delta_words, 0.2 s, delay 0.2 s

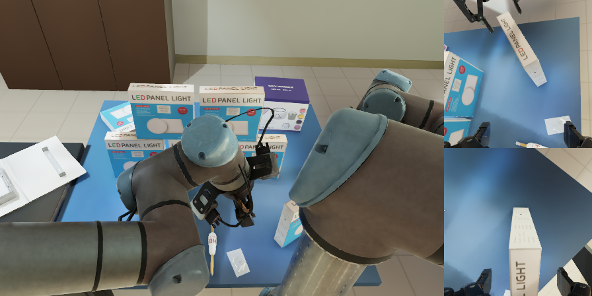R 313 654 557, -31 93 -22, 57 -1 -82, 79. L 79 581 446, 28 89 35, 16 32 -94, 88. Camera 837, 3 69 72, 100 -4 0

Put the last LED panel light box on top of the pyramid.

R left 21 down 13 near 16 tipaway 0 open 1 L left 22 up 17 tipnear 1 tipleft 1 close 1
